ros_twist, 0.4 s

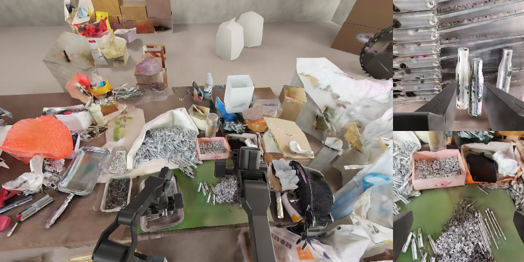R 354 -160 272, 76 3 -65, 3 -100 -1, 86. L 237 135 34, -1 1 -100, 29 -96 -1, 19. Camera -49 -26 879, 68 5 -73, 8 -100 1

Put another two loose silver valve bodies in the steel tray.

right_twist: {linear: {x: 0.000, y: 0.000, z: 0.000}, angular: {x: 0.00, y: 0.00, z: 0.00}}
right_gripper: {position: 0.086}
left_twist: {linear: {x: 0.000, y: -0.001, z: -0.012}, angular: {x: 0.00, y: -0.01, z: 0.01}}
left_gripper: {position: 0.034}
